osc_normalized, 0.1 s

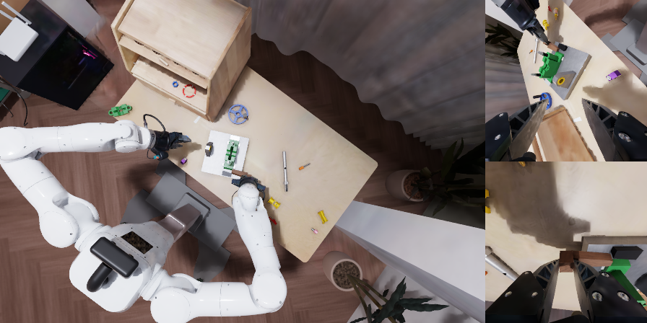R 440 -174 58, 32 13 -94, -38 92 0, 22. L 393 138 165, 37 -51 -78, -66 44 -60, 57. Camera 429 -148 1280, 4 3 -100, 58 -81 0

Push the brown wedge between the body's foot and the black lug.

[-0.017, 0.042, -0.002, 0.002, -0.014, 0.006, 1.00, 0.000, 0.000, 0.000, 0.000, 0.000, 0.000, -0.33]
